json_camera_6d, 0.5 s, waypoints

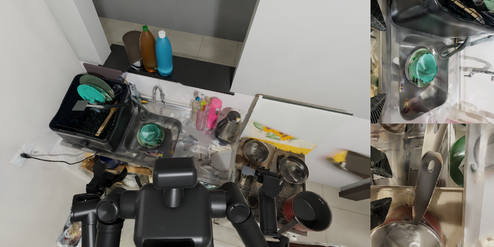R 460 321 1304, 12 18 98, 26 -95 15, 35. L -377 228 1155, 21 -38 90, 97 23 -12, 95. Camera 1323, 2 -49 -87
{"right": {"position": [0.460, 0.321, 1.304], "rotation": [-0.958, -0.238, 0.161, 0.262, -0.954, 0.147], "gripper": 0.035}, "left": {"position": [-0.377, 0.228, 1.155], "rotation": [0.161, -0.895, -0.416, 0.965, 0.231, -0.124], "gripper": 0.095}}

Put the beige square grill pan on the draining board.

{"right": {"position": [0.466, 0.330, 1.357], "rotation": [-0.956, -0.243, 0.162, 0.267, -0.953, 0.146], "gripper": 0.034}, "left": {"position": [-0.377, 0.228, 1.155], "rotation": [0.161, -0.895, -0.416, 0.965, 0.231, -0.124], "gripper": 0.095}}
